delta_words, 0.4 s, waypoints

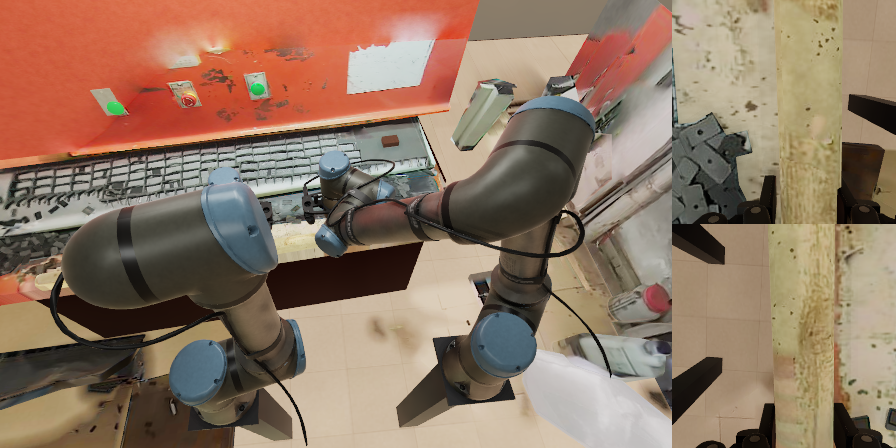R -8 937 592, 0 100 0, -17 0 99, 40. L -270 941 548, 0 100 -1, 16 -1 -99, 39. Camera 967, -1 83 56, 100 1 0

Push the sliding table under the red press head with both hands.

R left 4 down 1 away 22 tipaway 0 close 1 L left 4 up 1 away 23 tipaway 0 close 1
